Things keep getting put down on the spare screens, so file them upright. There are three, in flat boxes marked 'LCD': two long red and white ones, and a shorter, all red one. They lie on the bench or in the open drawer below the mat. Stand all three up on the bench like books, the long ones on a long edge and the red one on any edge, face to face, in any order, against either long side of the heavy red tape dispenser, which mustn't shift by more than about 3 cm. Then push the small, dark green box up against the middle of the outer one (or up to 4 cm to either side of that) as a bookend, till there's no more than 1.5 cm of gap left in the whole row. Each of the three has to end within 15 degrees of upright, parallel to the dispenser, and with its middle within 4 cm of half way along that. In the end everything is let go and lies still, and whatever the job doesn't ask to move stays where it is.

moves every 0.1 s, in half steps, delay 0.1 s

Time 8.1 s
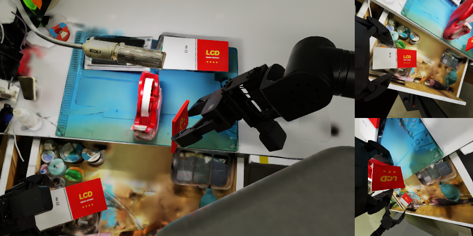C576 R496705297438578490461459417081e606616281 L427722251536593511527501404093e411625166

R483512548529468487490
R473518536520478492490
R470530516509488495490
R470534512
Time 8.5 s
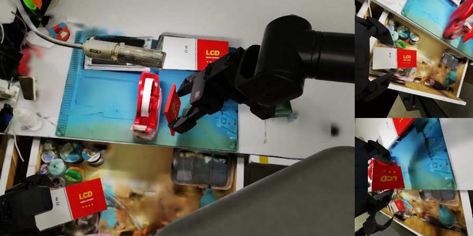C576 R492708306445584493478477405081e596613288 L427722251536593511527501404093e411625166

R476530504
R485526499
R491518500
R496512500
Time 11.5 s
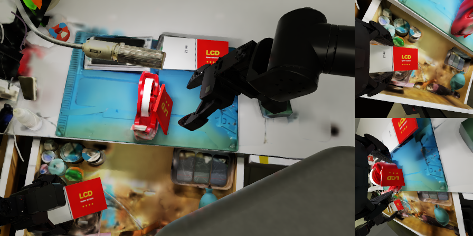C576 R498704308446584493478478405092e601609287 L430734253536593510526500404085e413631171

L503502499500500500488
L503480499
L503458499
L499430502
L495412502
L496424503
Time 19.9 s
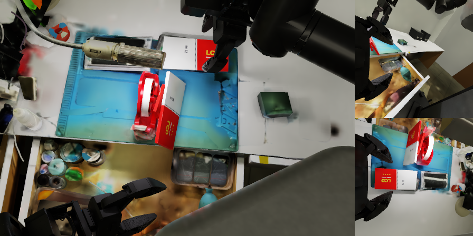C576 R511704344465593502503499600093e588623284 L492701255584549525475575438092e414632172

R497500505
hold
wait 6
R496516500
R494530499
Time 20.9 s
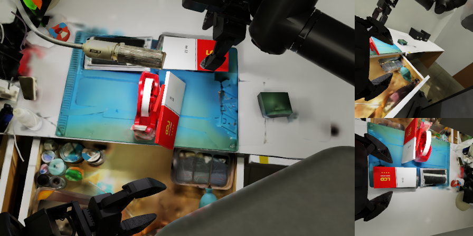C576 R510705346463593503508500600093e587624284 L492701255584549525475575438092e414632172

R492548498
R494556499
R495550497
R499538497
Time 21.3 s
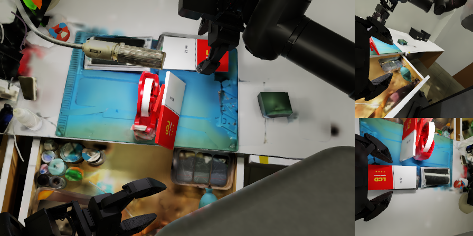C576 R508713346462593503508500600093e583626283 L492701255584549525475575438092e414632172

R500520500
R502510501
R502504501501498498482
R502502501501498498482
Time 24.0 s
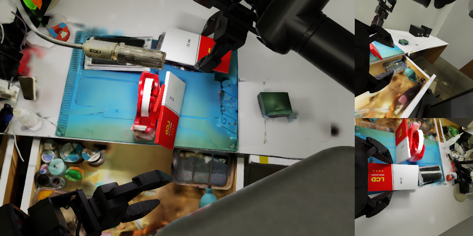C576 R508707344449586499524515596087e587629280 L493699261577559526461575447074e414634175

R511488483471546537490 L526460569528514529471
R507486477471546537490 L526462569526512528480
R497482461471546537490 L526460569526512528483
R493480447471546537490 L525462568526512528491
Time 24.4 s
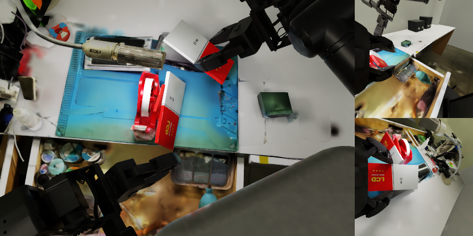C576 R509704341429570503545543578087e593637270 L497693274565570531440571464043e416639183

R483476431470544539490 L526462569528514529495
R480474423470544539490e476576363 L527462567527514531500
R480476423472544538490e462568356 L529464563524512528500
R481476426472544538490 L532466562523512525500
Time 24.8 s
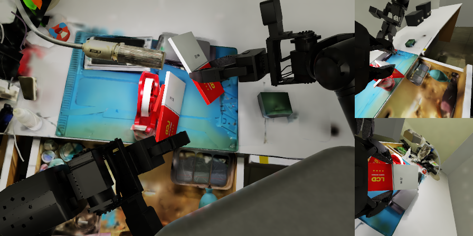C576 R505698328415551515551569551087e592650249 L500688288550577539422560482037e420645195

R491486442478532527490 L530486553519510520500
R494492459484522519490 L532502545513508513500
R498496481493512510490e509502464 L529522528505504507500
R498500490496504503490e529496487 L526530520
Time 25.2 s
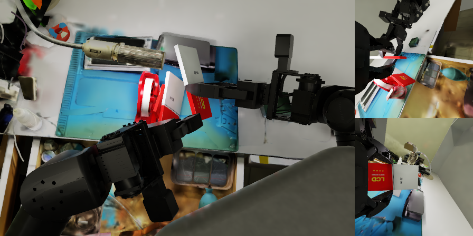C576 R503694318412538527546583531087e585656229 L504687298542579545414550493037e425649206

R503508495 L522524511
R496504494 L514516507
R496500498 L509504504501502498464
Re525494503 L504500500500502500464
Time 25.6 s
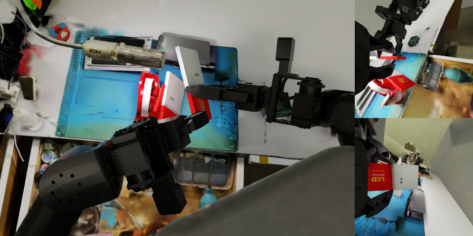C576 R503694317412539527546583530087e589656228 L507691300542579545414550493032e428650208

Re531492504 L502496501500500500473
R500506496 L502498501500500500492
R499504497500500500514 L502498501500500500493
R501504498500502500507 L502498501500500500493
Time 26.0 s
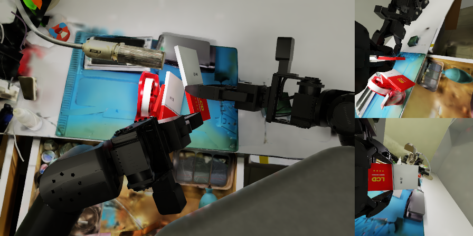C576 R503694317412538527546584531087e592655228 L507691300542579545413550493007e428650208

R510498498498502499505e532490502 L504496502501500498493
R517492497e539488506 L502498501
R538488499504496497500 L499500497499502502493
R549480500505494498500 L496502496
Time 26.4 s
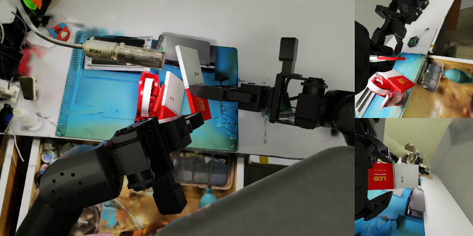C576 R505693317412539527546583530092e597653229 L508691300542579545414550493007e427650209

R569488501516484490500 L486506482495512511493
R574496499525474486500 L476510468488520519493
R578510500535462479492 L467512468484530528494
R577516498541456476492 L466512465480536532493
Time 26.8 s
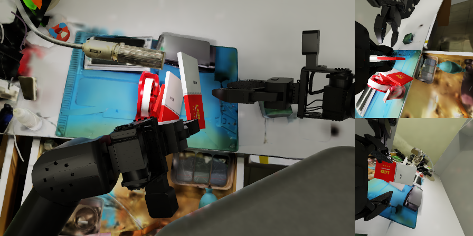C576 R521692316412543517546572552091e611645234 L504693293537587532408539502007e425648216

R579522494542454474490 L469514480482532531493
R579524490540452473494 L477516493485528526493
R579524490540452473495 L482524500489520517493
R580524492540454473500e541454511 L481530506495510511493
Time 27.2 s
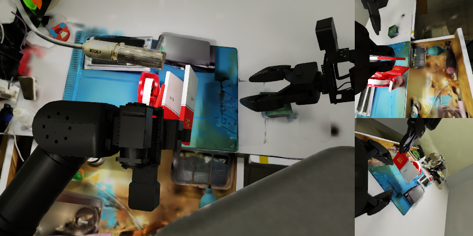C576 R535696315417555505536547581082e624635240 L499695290526595517404524516007e424644228

R580524491539454475500e534460503 L484534501496504504493e490488511
R579522490538454477500 L488532501e488492501
R574524490536458477500 L487526500
R567522491533462478500 L492520498
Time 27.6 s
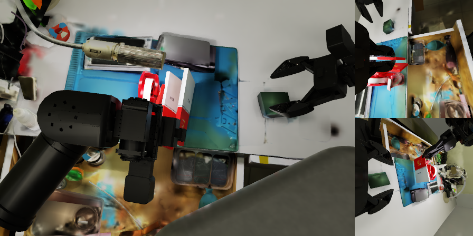C576 R551700315428569498512515598080e631627242 L496701291524596514404521519007e423642231

R547516490520474486500 L497514496
R529510490511484492500 L499510497
R511504492505492498500 L499506497500500500514
R504502493 L499504497500500500514
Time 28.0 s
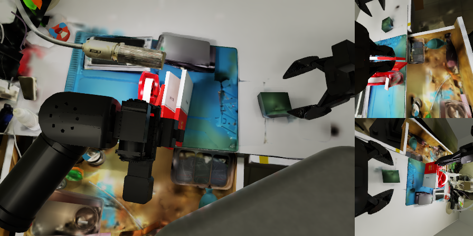C576 R559703314435576497496500600080e634623242 L495703291523596514404521518008e423642231

R500500496 L496476498500500500512
L491450500500500500505
L488438505
R499498497 L488442507
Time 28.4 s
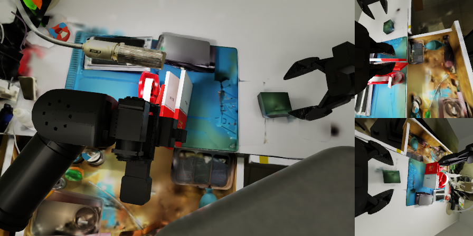C576 R560703314435576497496500600080e634622242 L495697290524596514404521519020e422641231

L493466505
L496490504e488488507
Le490492502
hold
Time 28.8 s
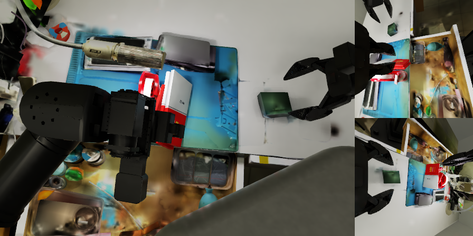C576 R560703313435576497495500600080e634622242 L494691291524596514404521518020e420639233

hold
hold
R498516499
R498530499
R495546497
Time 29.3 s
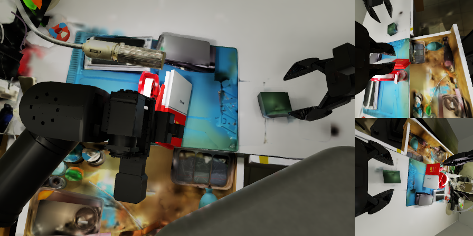C576 R560705313435576497495500600080e633623242 L494691291523596514404521519020e419638233

R494554499
R494550499
R494542499
R495532502
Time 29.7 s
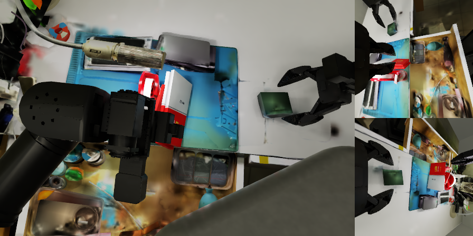C576 R559715313435576497495500600080e630628242 L494692291523596514404521519020e419638233

R496530500
R497518501
R498508499
R499500502500500500466
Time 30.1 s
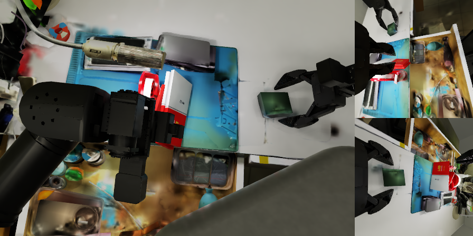C576 R558719313435576497495500600080e627631243 L494692291523596514404521519020e419638233

R499500502500500500466
R497500501500500500472
R498500499500500500489
R498500499500500500489
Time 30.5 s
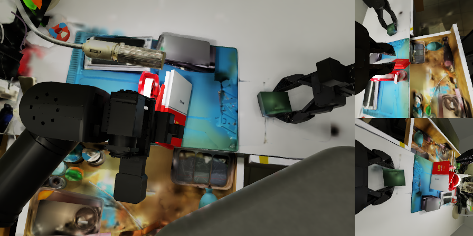C576 R558719313435576497496500600058e627631243 L494692291523596514404521519020e419638233

R498500499500500500489
R500484500
R500468500
R501460503
R501460503
R502478501
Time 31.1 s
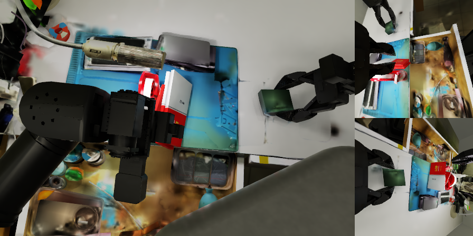C576 R558714313435576497496500600058e629628242 L494692291523596514404521519020e419638233

R502490501
hold
hold
hold
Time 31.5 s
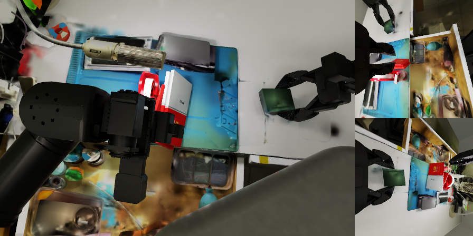C576 R558712313435576497495500600058e630627242 L494692291523596514404521519020e419638233

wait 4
R482500496500504500490 L496496498500500500506
R464500491500510500490 L492494494500500500506
R422496477501520503490 L486486488500500500520
R392496467501530503490 L479482483500500500517
R365494453500532504490 L475478479500500500530e460472487
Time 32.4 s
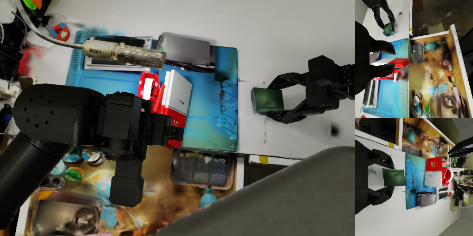C576 R549712312436577506509499600058e629629239 L492690289524596514404521519033e417637232

R358494453500532504490 L471476477500500500522e455468487
R371502459500526504490 L469474476502500501533
R390510470502518505490e425566467 L471474477502500501523
R421522488501510503490e435550483 L475478479500500500528
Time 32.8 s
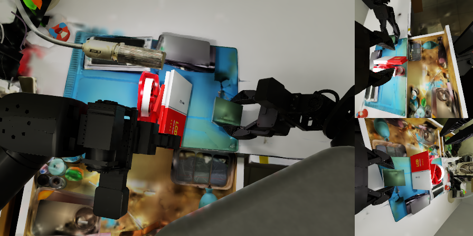C576 R524713305438576521530499595058e620640233 L487685285524596514404521519066e410632229

R438528494 L478482482500500500518
R457524506 L486488488500500500514e477476493
R460516509 L494492495500500500507e482480500
R462508508 L496496498
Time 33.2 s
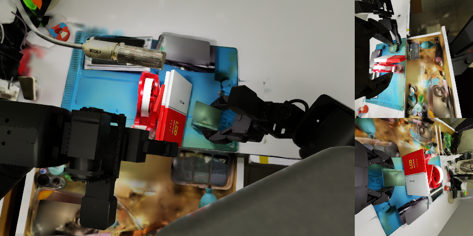C576 R513718304438575522533499594058e610647232 L483682282524596514404521518091e405629226

R466504506
R466500506
R464500505
R466500506
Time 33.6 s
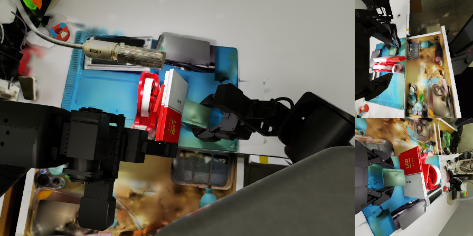C576 R507718306438575523533499594058e605649234 L483682281524596514404521518092e404628226

R466500506
R471500504
R474502503 Le494490504
R483502503 Le492488503
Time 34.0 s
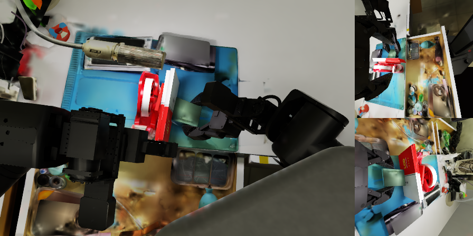C576 R501718307438575522533499594058e601651236 L483682281524596514404521519092e404628226

R488502501
R494502499500500500520
R496502498500500500520
R497502496500500500517
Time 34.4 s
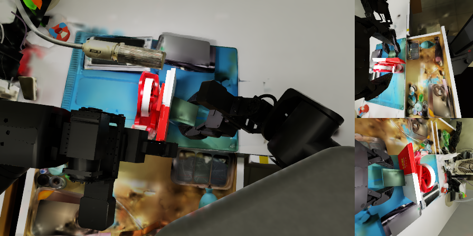C576 R500718307438575523533499594070e599651237 L483682281524596514404521519092e404626227

R499502497500500500507
R504488496
R512476495
R525454494
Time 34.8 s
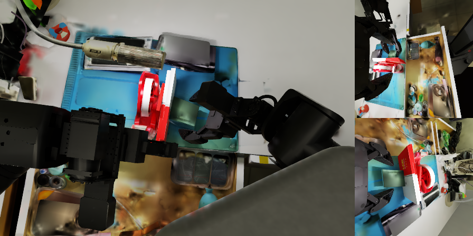C576 R500716306438575522533499594077e601651236 L483682281524596514404521519092e403626227

R535438493
R527444495
R520460496
R511482496
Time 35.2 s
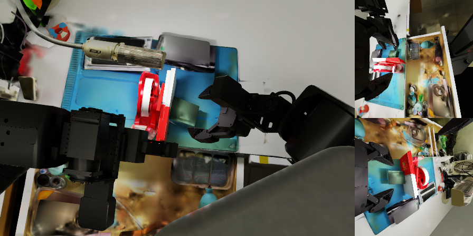C576 R505707305438575523533499594077e605649236 L483682281524596514404521519092e403626227

R504494500
hold
hold
hold
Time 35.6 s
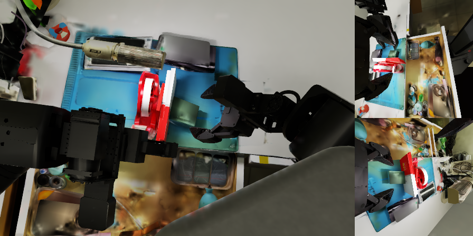C576 R506706305438575523533499594077e606648235 L483682281524596514404521519092e403626227

hold
hold
hold
hold
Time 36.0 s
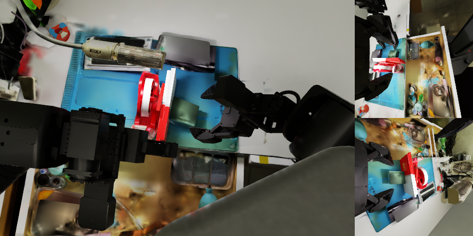C576 R506706305438575523533499594077e606648235 L483682281524596514404521519092e403626227

hold
hold
hold
hold
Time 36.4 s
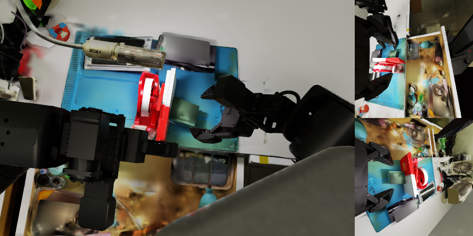C576 R506706305438575523533499594077e606648235 L483682281524596514404521519092e403626227

hold
hold
hold
hold
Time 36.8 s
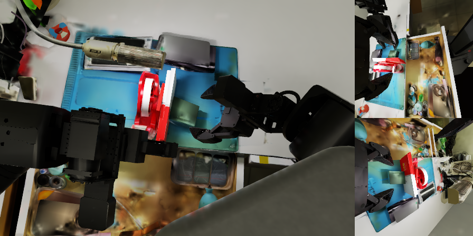C576 R506706305438575523533499594077e606648235 L483682281524596514404521519092e403626227

done
